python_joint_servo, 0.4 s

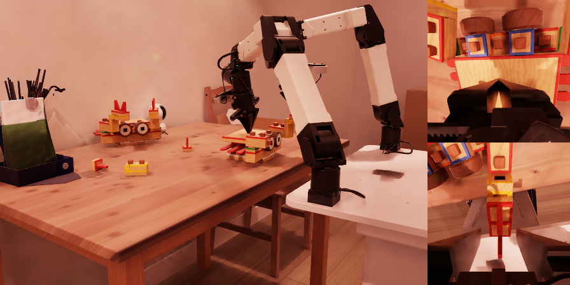R joints 40 106 93 -85 -11 -128, 226 -81 161, -24 7 -97, -23 -97 -1, 45. L joints -35 129 113 -64 13 -36, 369 -3 92, -2 -27 -96, -2 96 -27, 0. Camera -296 1139 334, 56 -80 -21, -82 -58 0
right.servo_j([0.690, 1.847, 1.628, -1.488, -0.186, -2.236])
right.gripper.move(0.045)
left.servo_j([-0.604, 2.249, 1.966, -1.124, 0.230, -0.636])
left.gripper.move(0.000)

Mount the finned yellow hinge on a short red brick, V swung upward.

right.servo_j([0.632, 1.790, 1.703, -1.563, -0.177, -2.218])
right.gripper.move(0.046)
left.servo_j([-0.593, 2.231, 1.990, -1.152, 0.204, -0.638])
left.gripper.move(0.001)
